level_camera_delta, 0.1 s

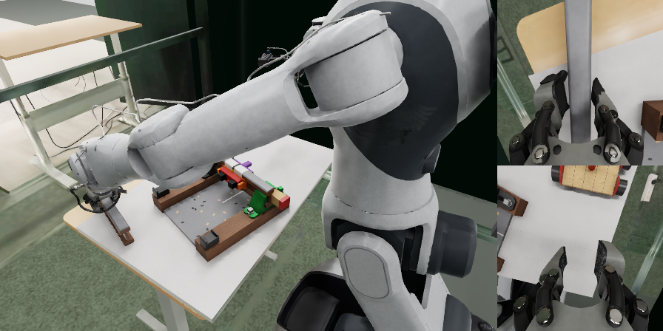R 103 482 1067, -47 87 16, 32 0 95, 40. L -418 646 687, -31 87 39, 78 -1 63, 30. Camera 698, 0 60 80, 100 0 0

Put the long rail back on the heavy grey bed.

R500500500500500500501 L500500500500500500470
